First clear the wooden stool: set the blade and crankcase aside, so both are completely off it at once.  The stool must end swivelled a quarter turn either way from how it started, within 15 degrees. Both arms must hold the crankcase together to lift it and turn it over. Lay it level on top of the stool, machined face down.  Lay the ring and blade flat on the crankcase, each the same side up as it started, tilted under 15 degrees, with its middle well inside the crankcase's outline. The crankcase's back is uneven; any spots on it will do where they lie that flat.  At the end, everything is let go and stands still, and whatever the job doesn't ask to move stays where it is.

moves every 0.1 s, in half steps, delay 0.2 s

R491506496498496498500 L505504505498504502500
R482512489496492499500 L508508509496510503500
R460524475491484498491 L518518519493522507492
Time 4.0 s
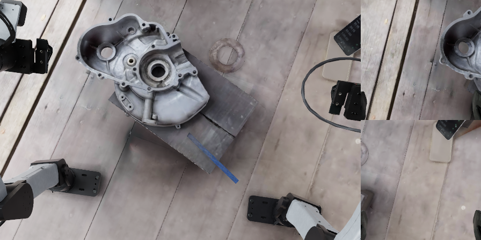C582 R592693291506588547599500486098 L416691316508588547599499485098

R440534465487476495491 L526524527490530510492
R444526464489476494495 L525520526492530510495
R444528462488476492492 L524516528494530509492
R443534460488476492492 L522512526494532511493
R441538461486474493495 L524510526494534511500
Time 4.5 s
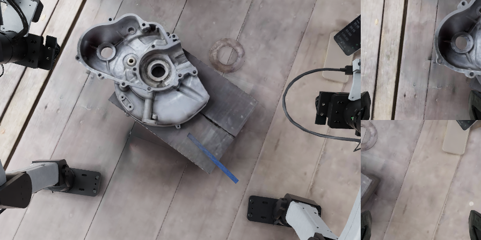C582 R584698286502591542600499497088 L420696320510591540596501473089

R440538457486476493492 L526516527492536512493
R441536459486476493492 L527522523490536512493
R443538458484478493500 L526520519488534513500
R443538458484478493492 L526522519490536512492
R443540458484480493492 L526522519490538512492
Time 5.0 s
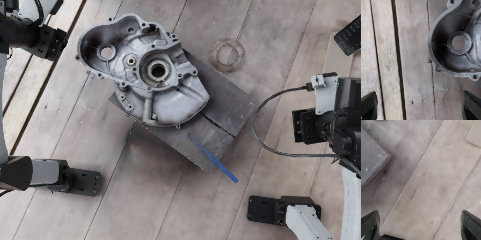C582 R570706279498594534598496518075 L425700326512594533588506453078

R447538458486480493495 L524522518492536512500
R447538458486482493492 L527522521492538512492
R445538458486480493492 L527524521492538512493
R447538460486482493500 L525522522494536511500
R447540460484482493492 L527524521495538513492
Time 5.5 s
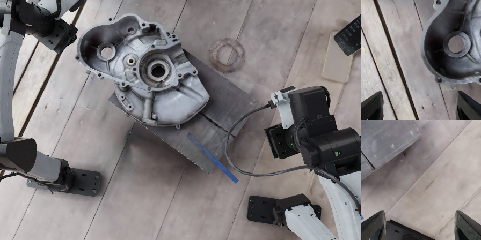C582 R557713272496597524593495538062 L430705332512596526575509435065

R445540460484482491492 L527524523495538513492
R446540464484482491500 L527520523496536513500
R444542464484482491492 L525524524495538513492
R444542464486482493492 L525526524495538513493
R444542466487482495500 L525524524496536513500
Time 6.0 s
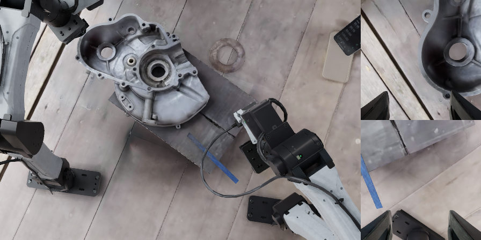C582 R544720264497599513584496555051 L436710339510597521558512420055

R449538469489484496493 L522524518495534513493
R456530476489488496493 L519518515496530511493
R463526479491490498500 L515514513498526509500
R469522480491492498500 L512512508496520509500
R476518482492492500500 L509512506495518507500
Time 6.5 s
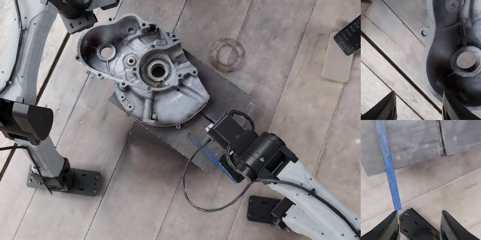C582 R535727258500600506575496566039 L441715344507598519540515410043

R480516484491494498500 L509510504497514505500
R489512486494496499500 L505508497495510505500
R489512486493496497500 L505508497495510505500
R489512484494496499500 L508508498495510505500
R487514484491496498500 L508512500495510503500
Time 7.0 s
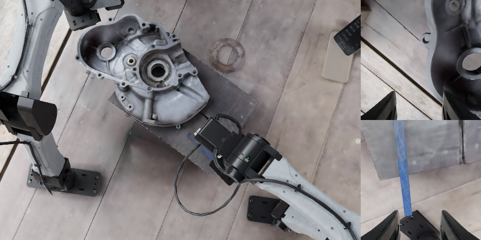C582 R530729256500600503572497570039 L442716347506598519532516407043

R486514482491494498500 L508512500495510503500
R491512485493496497500 L506508499495508503500
R494508489 L505506497496506503500
R498506490 L503502495496504503500
R500506492 L503502493
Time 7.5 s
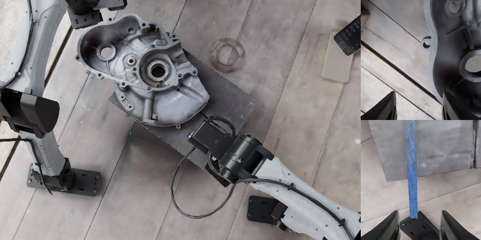C582 R528731255501600501569498572039 L443718348505598518527516405043

R500504492 L501502494
R502506491 L503502493
R502506489 L503502493
R502506491 L503502493
R502506491 L503502493
R502506489 L503502493
R502506489 L501504494
R502506491 L501504494
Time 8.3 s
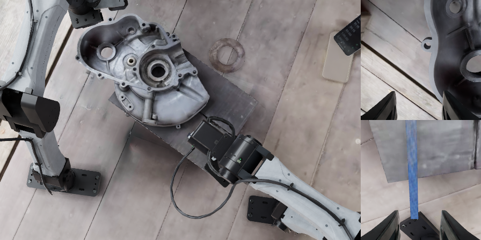C582 R528731255501600501569498572039 L444718348504598519526517405043

R502506491 L499504494
R502506491 L499504496
R502506491 L499504496
R502506491 L499504496
R502504491 L499502496
R500504492 L499502496
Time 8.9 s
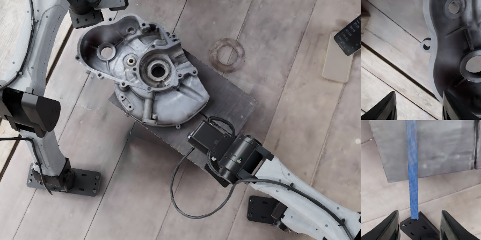C582 R528731255501600501569499572039 L444718348504598518526517405043

R501502494 L499502496
R501502496 L499502496
R504500497 L499502496
R504502497
R504500497
R499514496
R497526496
R493542497
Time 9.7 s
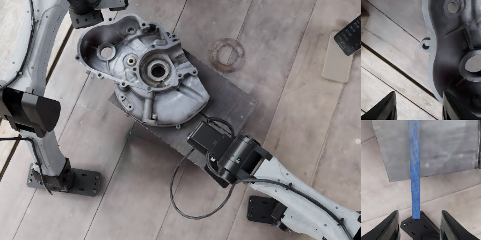C582 R527731254501600500569499572039 L444718348504598518526516405043

R488546500
R484544503
R483538505
R485524505
R489520504
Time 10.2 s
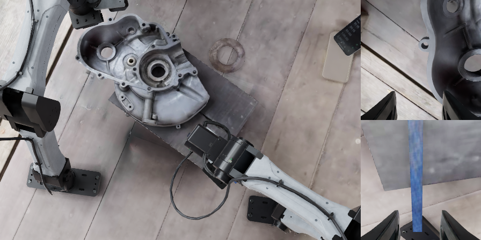C582 R527740253503600498569499572039 L444718347504598518526516405043

R491516504
R495520503
R496518501
R496516501
R496514501
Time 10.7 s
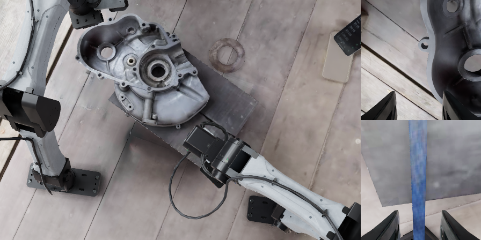C582 R526744254502600499569499572039 L444718347504598517526516405043

R496514501
R496510501
R498510500
R498510500500500502495
R498510500500500502495
R498510502500500500492
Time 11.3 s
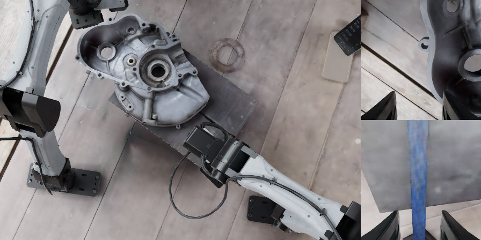C582 R526745254502600499569499572037 L444718347504598517526516405043

R498510502502500500492
R501510504502500498492
R503508505504500497492
R505508507504500497492
R506508509505500495492
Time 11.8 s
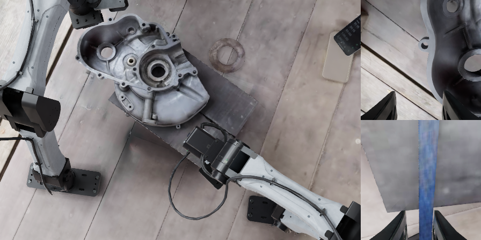C582 R525746252499600497569502572024 L444718347504598517525516405043

R508508511505502495492
R509508513507502495492
R511508514507502495494
R511508514507502495495
R511508514507502495495
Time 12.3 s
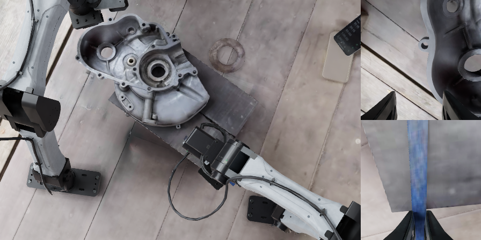C582 R524746252498600496569504572012 L444718347504598517525516405043

R511508512507500495495
R509508513507500495506
R511508512507500495500
R511508514507502495500
R511508514507502495500
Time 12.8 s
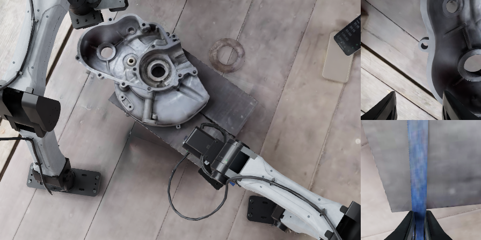C582 R524746252498600496569504572011 L444718347504598517525516405043

R511508512507500495500
R509508513507500495500
R509508513507500495500
R511508512507502495500
R511508514507502495500
R511508514507502495500
R511508512507500495500
R509508513507500495500
R509508513507500495500
R511498514507502495500
R511490514507502495500
R528472519507502495500
R545454524507500495500
R569456529507500496500
R583464528508496498500
R595480524505494497500
R574494512503490493500
